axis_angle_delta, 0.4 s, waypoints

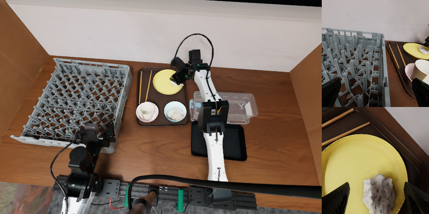R 615 -63 79, 40 54 -74, 83 -56 4, 70. L 242 246 176, 99 0 -15, 1 -100 7, 91. Camera 4 -24 849, 46 3 -89, 8 -100 1

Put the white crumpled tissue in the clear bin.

right position: 1.0 0.0 -6.0; rotation: -0.97 -0.19 0.17 4.6; gripper: 7.0
left position: 0.0 0.0 0.0; rotation: 0.07 -0.97 -0.25 0.1
